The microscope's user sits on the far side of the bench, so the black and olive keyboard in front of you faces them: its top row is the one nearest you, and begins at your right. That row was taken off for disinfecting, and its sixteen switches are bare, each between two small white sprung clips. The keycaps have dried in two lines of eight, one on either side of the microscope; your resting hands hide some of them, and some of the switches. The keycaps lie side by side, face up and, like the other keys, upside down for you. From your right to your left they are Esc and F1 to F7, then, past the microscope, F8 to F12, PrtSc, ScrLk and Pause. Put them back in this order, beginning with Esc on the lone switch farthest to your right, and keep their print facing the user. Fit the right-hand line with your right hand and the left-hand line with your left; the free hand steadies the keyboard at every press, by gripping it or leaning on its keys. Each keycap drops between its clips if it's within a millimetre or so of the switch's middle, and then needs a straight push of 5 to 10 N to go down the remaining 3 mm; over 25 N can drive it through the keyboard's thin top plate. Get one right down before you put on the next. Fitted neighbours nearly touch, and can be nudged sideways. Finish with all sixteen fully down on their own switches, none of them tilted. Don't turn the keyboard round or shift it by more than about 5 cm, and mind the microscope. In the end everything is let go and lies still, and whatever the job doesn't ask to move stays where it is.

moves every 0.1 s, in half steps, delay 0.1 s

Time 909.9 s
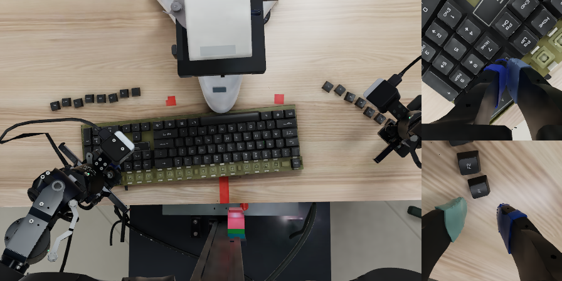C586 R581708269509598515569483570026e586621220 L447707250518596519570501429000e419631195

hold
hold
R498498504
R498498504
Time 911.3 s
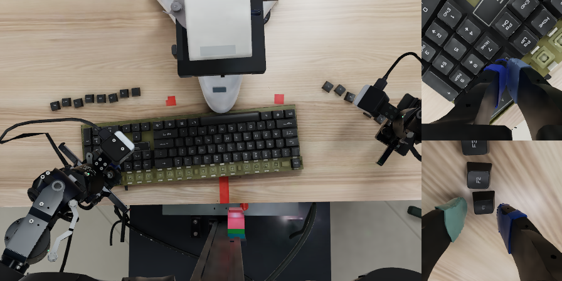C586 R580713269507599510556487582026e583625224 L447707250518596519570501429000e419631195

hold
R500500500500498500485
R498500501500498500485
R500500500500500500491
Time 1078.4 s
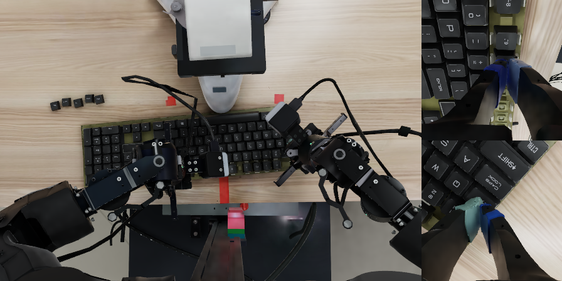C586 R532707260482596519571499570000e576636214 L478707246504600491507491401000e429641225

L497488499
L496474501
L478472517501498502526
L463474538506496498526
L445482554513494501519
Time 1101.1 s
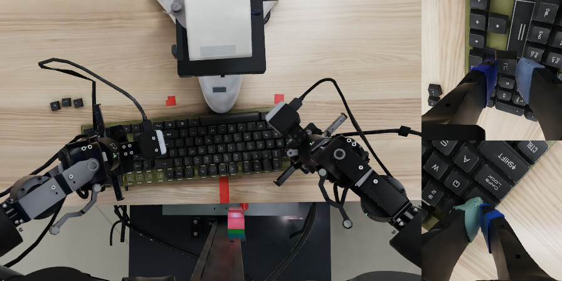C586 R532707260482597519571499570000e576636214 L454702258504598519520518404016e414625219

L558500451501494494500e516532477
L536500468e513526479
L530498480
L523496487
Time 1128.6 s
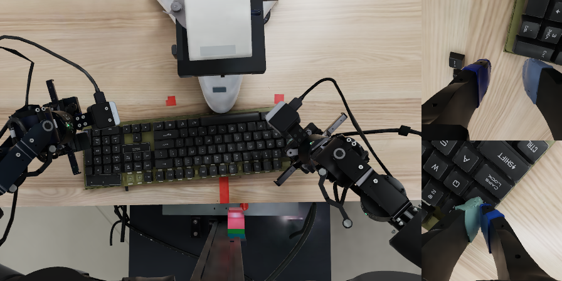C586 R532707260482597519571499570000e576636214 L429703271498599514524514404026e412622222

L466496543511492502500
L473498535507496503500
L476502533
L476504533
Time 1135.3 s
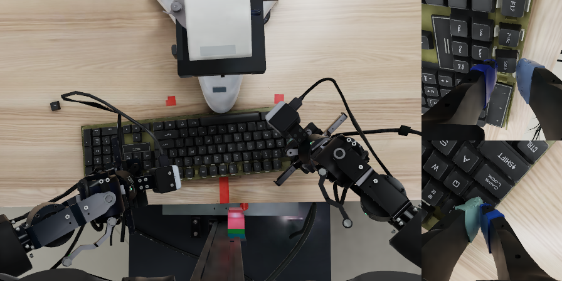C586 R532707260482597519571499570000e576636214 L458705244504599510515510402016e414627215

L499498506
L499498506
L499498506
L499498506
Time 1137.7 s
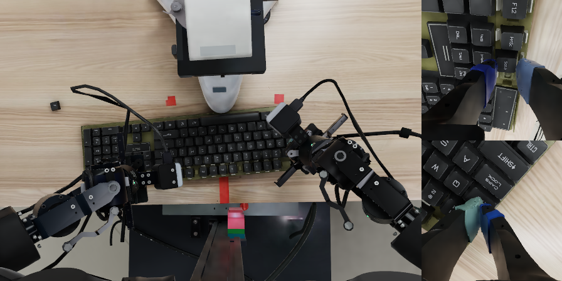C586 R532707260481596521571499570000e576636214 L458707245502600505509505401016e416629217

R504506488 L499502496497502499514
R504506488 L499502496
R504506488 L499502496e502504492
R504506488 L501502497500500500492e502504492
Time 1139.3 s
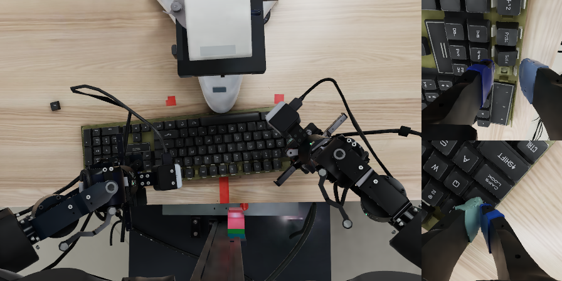C586 R532707260482597519571499570000e576636214 L458705244502600503509503400021e415629216

L499496503
hold
hold
hold
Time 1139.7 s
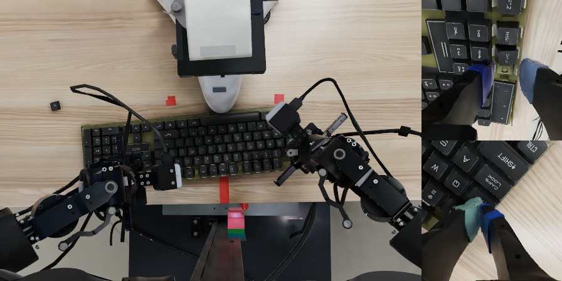C586 R532707260482597519571499570000e576636214 L458705244502600503508503400021e415629216

hold
hold
R501502497 L502502499491496497480
R501502494 L503504498483492492480
R504504492 L499506503488496496492
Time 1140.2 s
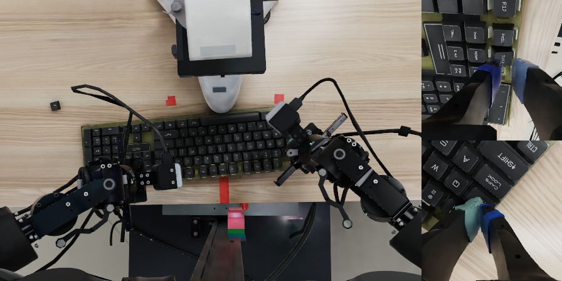C586 R532707260482597519571499570000e576636214 L458704244504600499510498400005e415629216

R505506489 L498508504493500500500
R504506488 L502508499494504502500
R505506487 L500508500494506502500
R504506488 L502508496496504501500
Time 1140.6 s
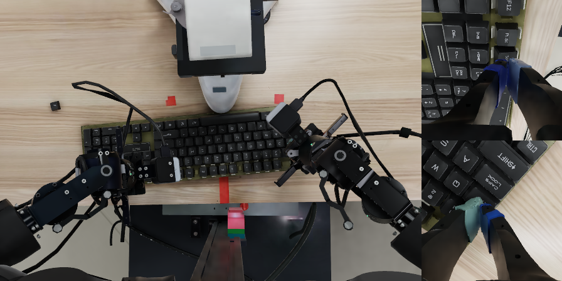C586 R532707260481596520571499570000e576636214 L458705244504600494509493401000e416630218

R504506488 L500510493
R504506488 L499512488
R504506488 L500512486
R504506488 L502512484
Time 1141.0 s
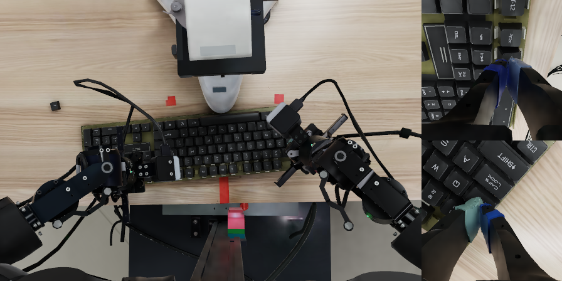C586 R532707260481596521571499570000e576636214 L458706245504600494508493401000e416630218

R504506488 L502512482
R504506488 L500512483
R504506488 L503510483
R504506488 L503508483
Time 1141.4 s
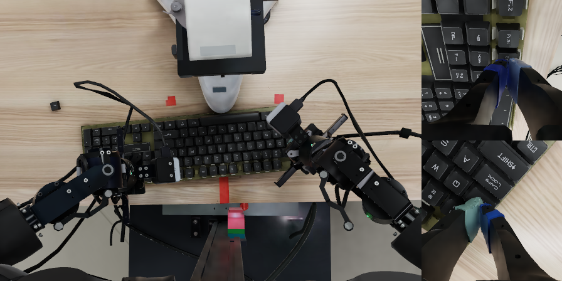C586 R532707260481596521571499570000e576636214 L457707245504600494508494401000e416630218

R504506488 L503508483
R503504491 L504506488
R501502494 L503504491
R499500498 L504504495
R498500501 L503502498
L503502498
L503502498
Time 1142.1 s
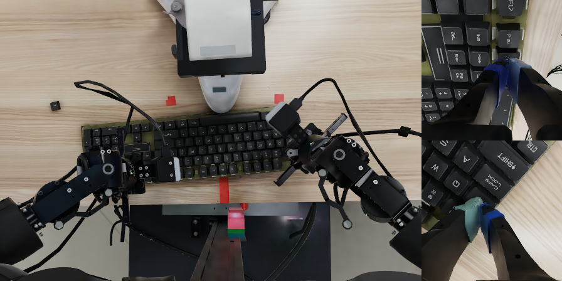C586 R532707260482596519571499570000e576636214 L457707245504600493508493401000e417630218

L504504495
L504504495
L504502495e500498510
L503502498e500498510
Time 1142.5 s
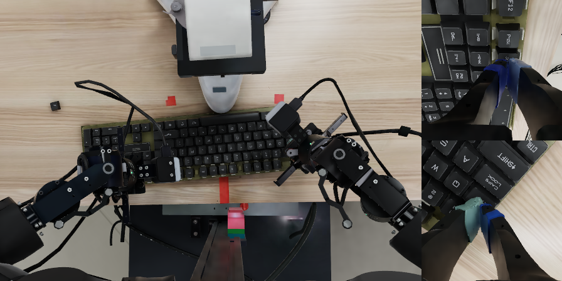C586 R532707260482597519571499570000e576636214 L458707245503600493508493401000e417630218

L503502498
L502502496
L502502496
L502502496
L502502496
L502502496
L502502496
L501488497
L499474498
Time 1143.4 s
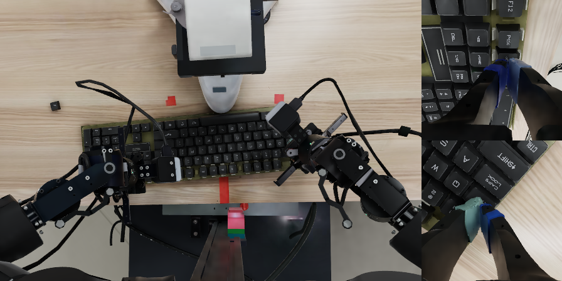C586 R532707260482597519571499570000e576636214 L458707245503600493508492401000e416630219

L475472517501498502526
L451476538507496503526
L435484557513488505519
L431490555516484506500
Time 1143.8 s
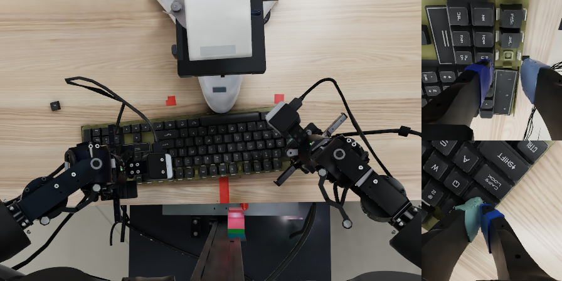C586 R532707260482597519571499570000e576636214 L453703246504600493510492401024e414626219

L436494548513484505500
L436494551514484507500
L435494557516484506500
L432494556516484506500
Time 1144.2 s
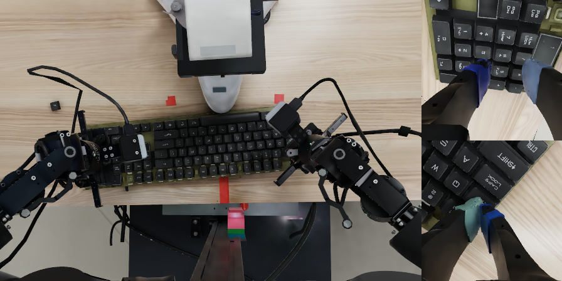C586 R532707260482597519571499570000e576636214 L442703255503600500520500402026e412622218

L431496559516482506500
L434496559516482506500
L435494561517484508500
L438496562514484507500
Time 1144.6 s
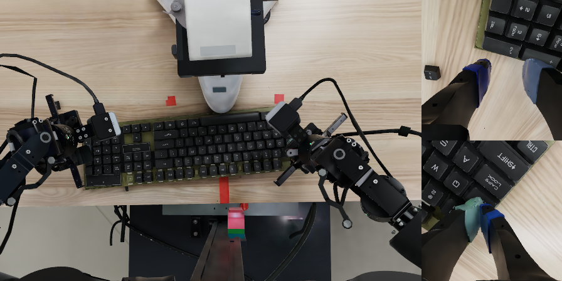C586 R532707260482597519571499570000e576636214 L430703264499600510531510405026e411621219

L442498564514484507500
L450498561515484504500e504500524
L466494543511490502500e501494519
L469502529505496504500
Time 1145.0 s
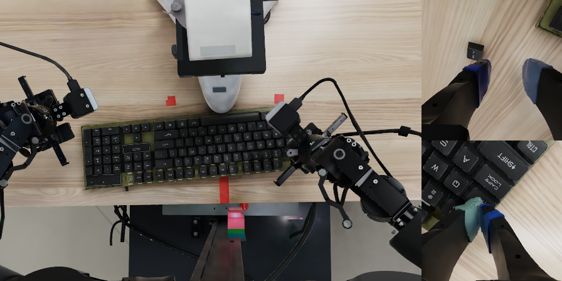C586 R532707260482597519571499570000e576636214 L420703275495598518539519410026e412622221

L475508527
L476508526502498503500
L479504522
L482504517
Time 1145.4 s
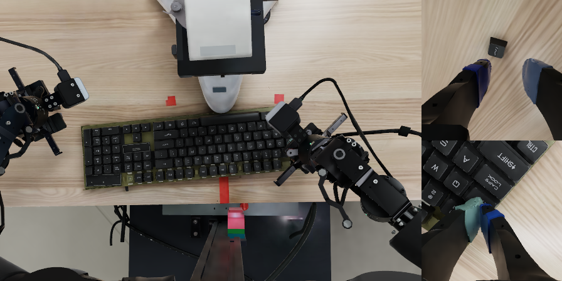C586 R532707260482597519571499570000e576636214 L416705279494598520541520411026e414623224

L484502516503498501500
L489500512
L493502507499506503500
L497508507497512502500e505496518
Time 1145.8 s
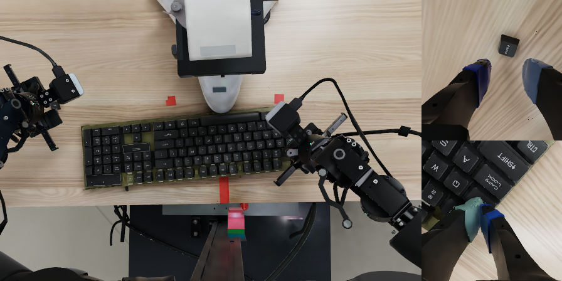C586 R532707260482597519571499570000e576636214 L414706281494598520542521411026e415624226

L499512506496514501500e507498522
L496506505497510502500
L493500505
L496496505
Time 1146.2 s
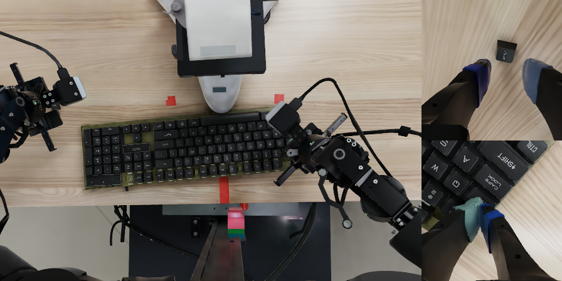C586 R532707260482597519571499570000e576636214 L414709281495598517535518408026e416624229

L496496505
L498496504
L498496504
L498496504
L498498504
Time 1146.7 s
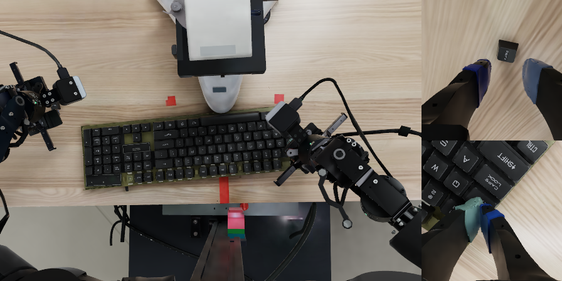C586 R532707260482597519571499570000e576636214 L414708281495598518535518408026e416624229

hold
hold
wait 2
L497510499497508499500
L496522498493516500500
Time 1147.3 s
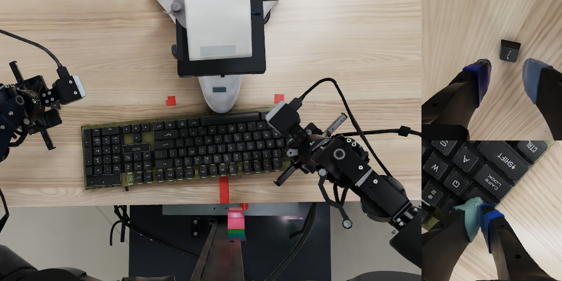C586 R532707260482597519571499570000e576636214 L414708282495598518533518408026e416624229

L496524498490516500500
L499520498493514500500
L498512501496508501500
L500508500497506499500
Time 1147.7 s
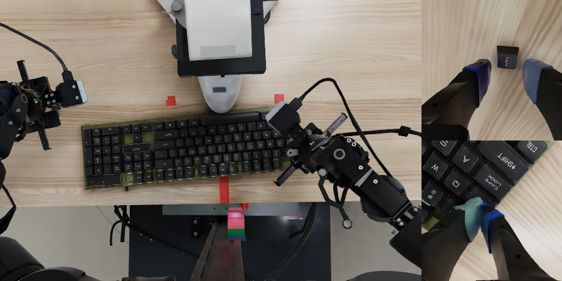C586 R532707260482597519571499570000e576636214 L413712281496599513523514404026e418626233

L501504502
hold
L502502499500500500486
L503500501500500500486
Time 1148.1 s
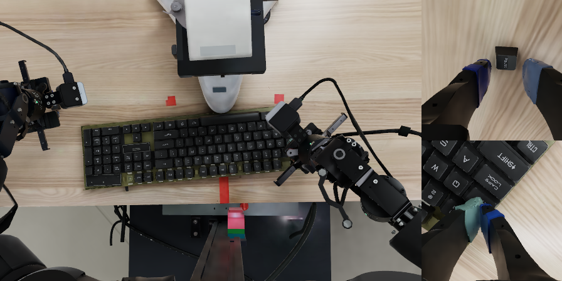C586 R532707260482597519571499570000e576636214 L413713281497599512521513403021e419626234

L503500501499500498491
hold
hold
hold
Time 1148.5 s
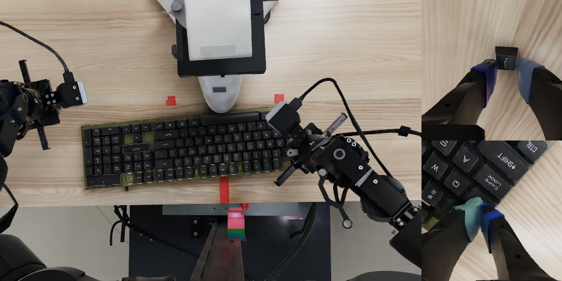C586 R532707260482597519571499570000e576636214 L413713281497599512521513403016e419626234

L502486499500500500506
L502472499
L510454490
L520444484505498497500
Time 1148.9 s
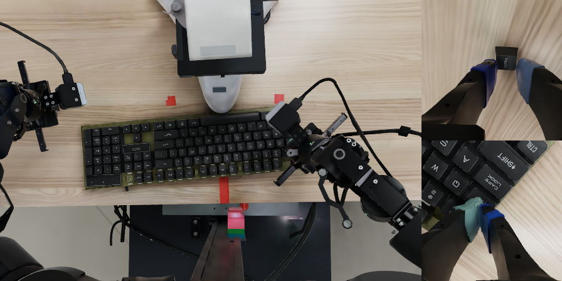C586 R532707260482597519571499570000e576636214 L413709280496599511521512403016e416624231

L540458466505500494500
L550478449504502495500
L553488450504502495500
L551490451504500495500
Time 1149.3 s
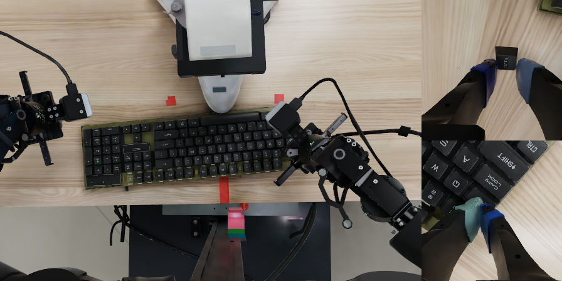C586 R532707260482597519571499570000e576636214 L420703273498599514522514403016e411619224

L551492451504500495500
L553494447503500493500
L556496447503500493500
L557498445
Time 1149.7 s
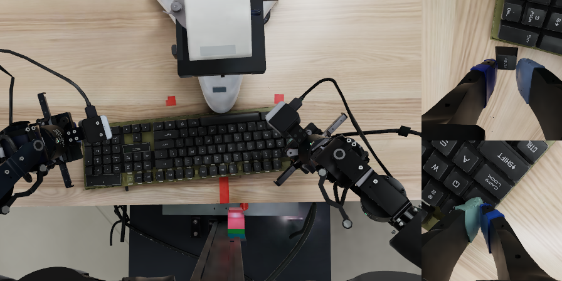C586 R532707260482597519571499570000e576636214 L430702264501598518523517404016e409616219

L558500443501500494500
L560500447501500494500e500508476
L557500449502500496500e503514476
L557498459504500495500
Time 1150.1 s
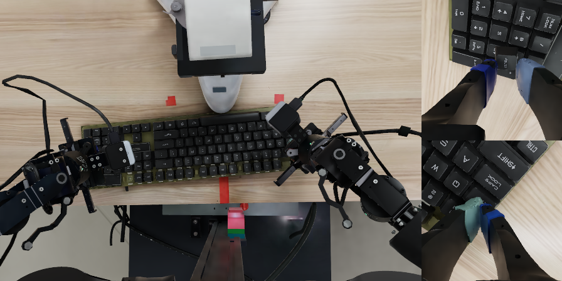C586 R532707260482597519571499570000e576636214 L441702253503598519524518405016e409616215

L541496475
L530498480
L527500479
L531502474
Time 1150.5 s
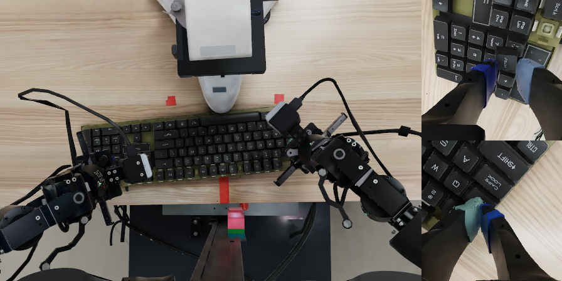C586 R532707260482597519571499570000e576636214 L447702250504598521524519405016e409618214

L527500479
L520500484
L517500486
L509502489
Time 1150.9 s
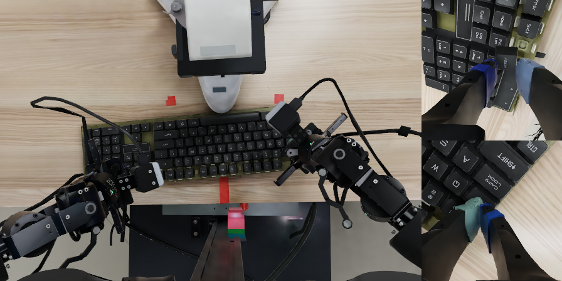C586 R532707260482597519571499570000e576636214 L452702246505598521524519405016e410620213

L506506491493506500500e504512492
L503512493489510502500e508516497
L499512503489510502500
L493512505489510505500
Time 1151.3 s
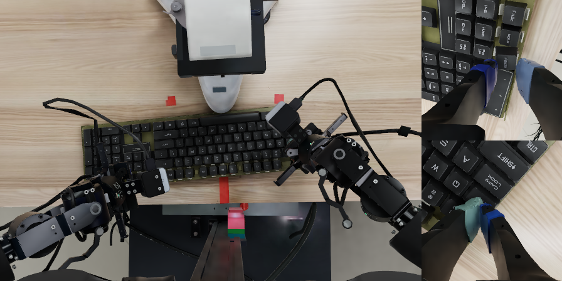C586 R532707260482597519571499570000e576636214 L454704244506599514517512402016e411622213

L496506508493506505500
L499502506
L498500504
L498500504
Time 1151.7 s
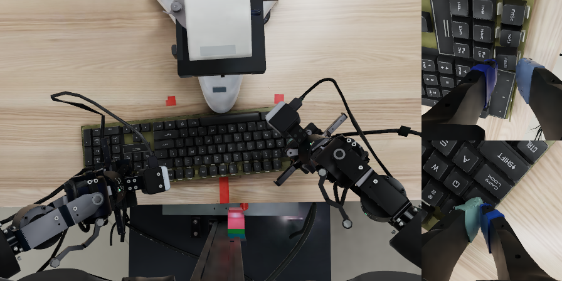C586 R532707260482597519571499570000e576636214 L454705244505599511514510402016e412624214

L498500504
L498500504
L494500499
L495502496499500503500
L495504496497502502500
L496504498495504503500
L499506498494504502500
L502506499494504502500
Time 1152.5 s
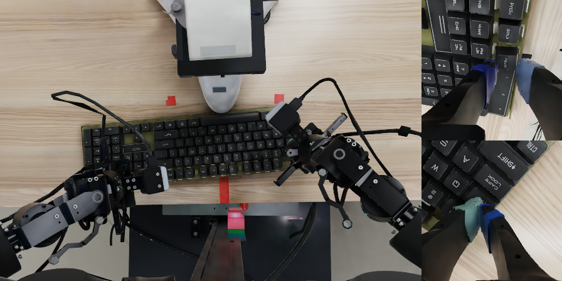C586 R532707260482597519571499570000e576636214 L453705244503600508513508401016e412624214

R501502497 L500504500
R501502494 L500504500498504501500
R503504491 L499504498496504501500
R505506489 L501504497
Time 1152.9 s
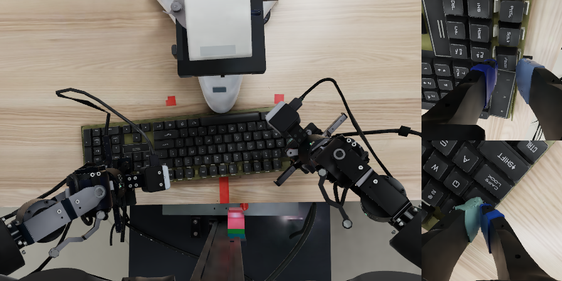C586 R532707260482596520571499570000e576636214 L453706244502600506510505401016e413625215

R504506488 L500504500
R505506487 L499504498498502501500
R505506487 L501504497
R504506488 L501504497
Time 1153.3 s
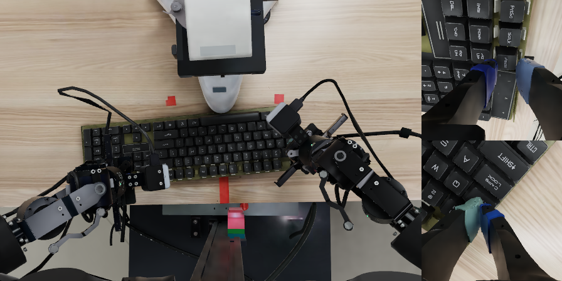C586 R532707260481596521571499570000e576636214 L453707244502600505509504401016e413626216

R504506488 L499502498498500501514
R504506488 L501502497500500500505
R504506488
R504506488 L499502496
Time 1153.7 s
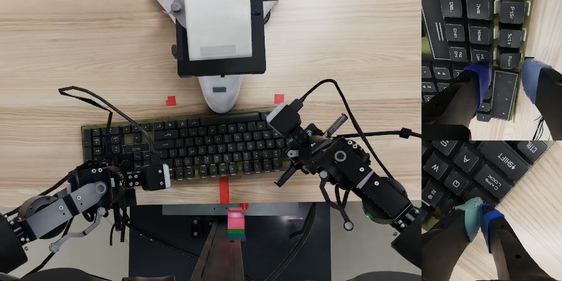C586 R532707260481596521571499570000e576636214 L453707244502600504509504401023e413626216

R504506488
R505506487
R504506488
R503504491 L502496499
R501502494 L500492500
R501500497 L500488500
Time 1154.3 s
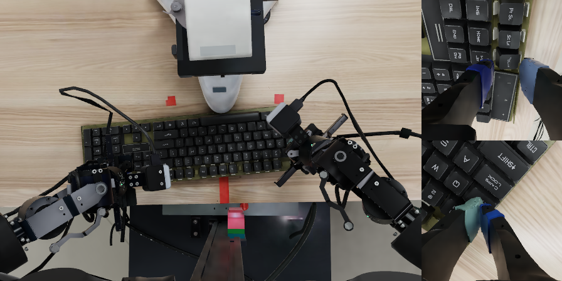C586 R532707260481596521571499570000e576636214 L453707244502600504509504401021e413626216

R500500500 L497484502
R498500501 L501486504
L499490506
L500494507
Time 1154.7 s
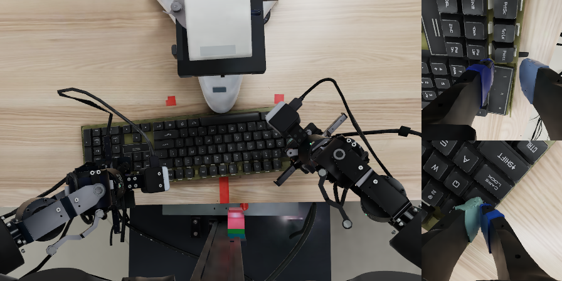C586 R532707260482597519571499570000e576636214 L453705243502600503509503400021e413625215

L498494508
L498496508
L498496508
L499496506
L499498503
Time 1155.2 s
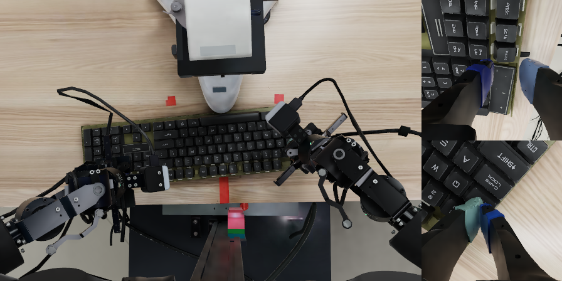C586 R532707260482597519571499570000e576636214 L452705244502600504509504400021e413625216

hold
hold
hold
R501502497 L504502499491498497479
R503502493 L509504499480494492479
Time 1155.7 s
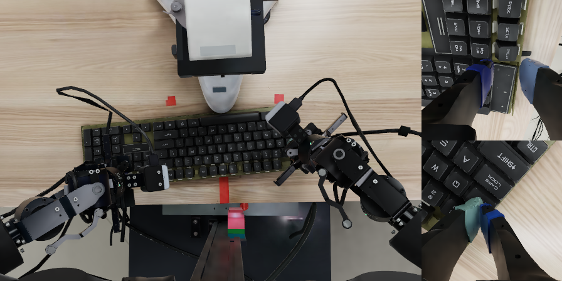C586 R532707260482597519571499570000e576636214 L453705243502600502509502400015e413625216

R504504492 L505504504487496495492
R505506489 L499506506494502502500
R504506488 L499508498495504503500
R505506487 L502510499494504502500
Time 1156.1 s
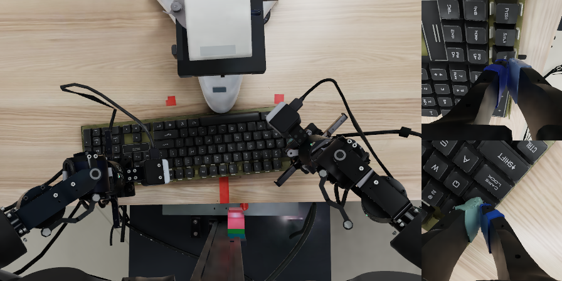C586 R532707260482596520571499570000e576636214 L454705244504600494510494401000e414626217

R505506487 L498510494494504502500
R505506487 L500510493
R505506487 L500510490
R504506488 L501510487
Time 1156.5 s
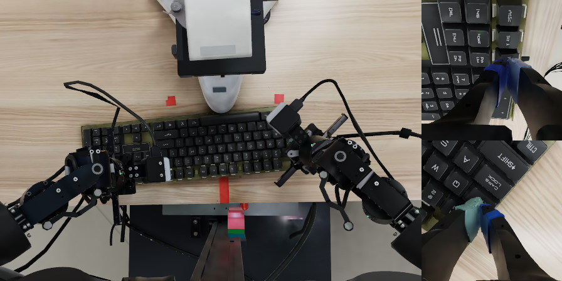C586 R532707260481596521571499570000e576636214 L453706244504600493509492401000e414627218

R504506488 L500512486
R505506487 L500512483
R504506488 L500510483
R504506488 L502508482
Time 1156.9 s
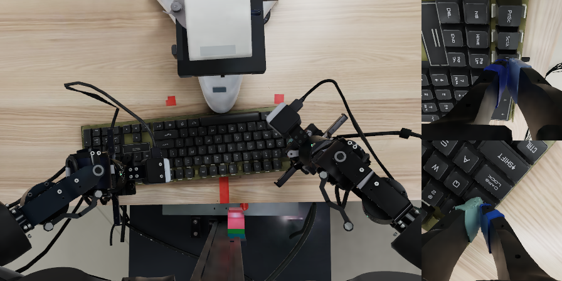C586 R532707260481596521571498570000e577636214 L453707244504600493508493401000e414627218

R505506487 L502508482
R504506488 L500508483
R503504491 L503506486
R501502494 L503504491
R501500497 L503504493
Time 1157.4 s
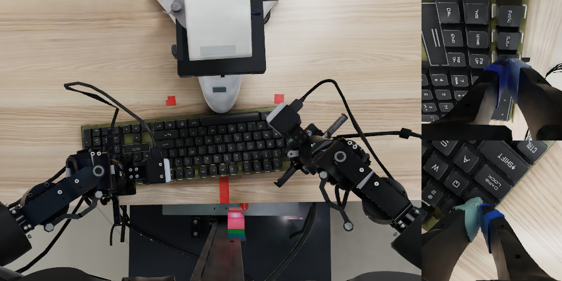C586 R532707260482596521571498570000e576636214 L453707244503600494509493401000e414627218

R498500501 L502502496
L502504496
L504504495
L501504494
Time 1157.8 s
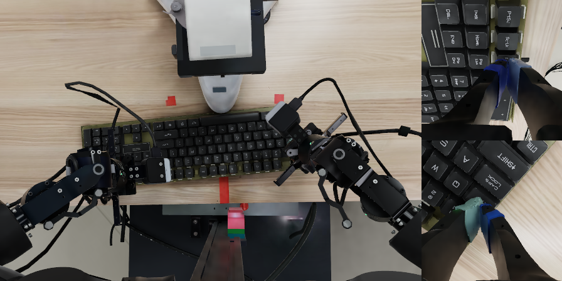C586 R532707260482597519571499570000e576636214 L453707244504600493508492401000e415627218

L501504494
L501504494
L501504494
L501504494
L501502494
L499502496
L501502497
